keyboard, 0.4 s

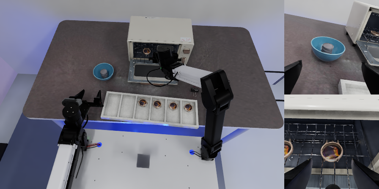R 138 736 679, 4 47 88, 100 0 -5, 58. L -240 738 426, 20 17 96, 96 -21 -16, 88. Camera 857, 1 87 49, 100 -2 0

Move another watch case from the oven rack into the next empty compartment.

R> f6 w8
